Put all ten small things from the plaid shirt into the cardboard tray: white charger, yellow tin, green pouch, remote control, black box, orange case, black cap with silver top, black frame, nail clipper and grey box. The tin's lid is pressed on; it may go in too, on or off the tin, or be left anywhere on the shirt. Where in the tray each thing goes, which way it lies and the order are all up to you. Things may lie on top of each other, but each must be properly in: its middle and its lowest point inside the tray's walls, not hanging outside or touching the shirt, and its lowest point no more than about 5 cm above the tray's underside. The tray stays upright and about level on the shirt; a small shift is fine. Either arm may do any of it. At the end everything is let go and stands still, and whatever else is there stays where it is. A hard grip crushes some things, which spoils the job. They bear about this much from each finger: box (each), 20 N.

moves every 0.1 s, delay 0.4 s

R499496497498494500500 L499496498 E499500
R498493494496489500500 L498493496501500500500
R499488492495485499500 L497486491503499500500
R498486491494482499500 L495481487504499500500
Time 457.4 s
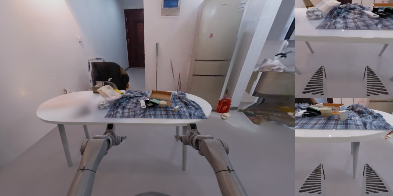C528 R563664410500564577600500499119e554606264 L442664412498564577600501502118e435605263 E500527

R501484489493480497500 L493473482506498501500
R503482489493479496500 L493469479506498501500
R503480488492477495500 L492464476507498500500
R505480488492476495500 L489460474508497500500
R508477488493474493500 L489457471509497501500
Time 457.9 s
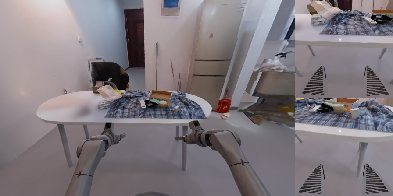C528 R561660405480571568596501527119e570603268 L441654408497558581600501503118e435606257 E500527

R508475489493473492500 L490455471509497501500
R508472491494473491500 L488453471509497501500
R509469493495473491500 L488451471510497501500
R509468494497471490500 L488451471510497501500
R507466494498471490500 L488453471510497501500
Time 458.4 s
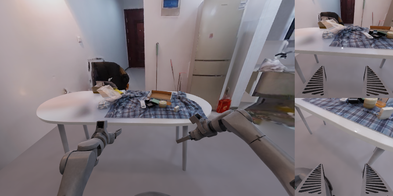C528 R557653395461582541574502567119e595590281 L437632396493546589600501507118e436607240 E500527

R503466494499471490500e510458529 L488455473509497501500
R501468492499470490500e511451529 L489458475508498501500
R502465495501470490500 L490462478508498500500
R502461498503471490500 L493465479507498500500
R500461498504472490500 L496472483505499500500
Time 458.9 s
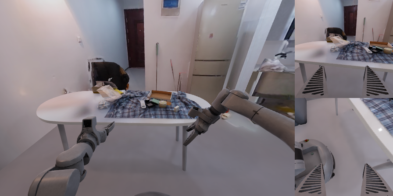C528 R557643386462592510531502595119e606570295 L432607383489529595599501512118e438604223 E500527

R499461499505472490500 L495477486505499500500
R496463498506472491500 L497486491503499500500
R494466496506473492500 L499493494
R494471494505475493500 L499497498
R495475493505476493500
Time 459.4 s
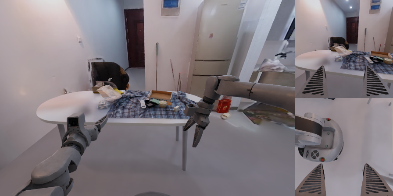C528 R559633377479598493481503598119e610547304 L428590375486518597599500515118e439601212 E500527

R496477493506478494500
R497480493506480495500
R499485493504483495500 Le495498498
R499488494504485496500e502477497 Le495498498
R499491498503491498500e501483498
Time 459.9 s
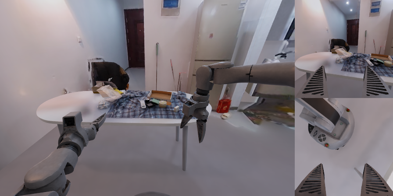C528 R556622373494600496442500581119e610530307 L428588373485517597599500515118e439600210 E500527

R498491503502497499500
R499497502
hold
hold
hold
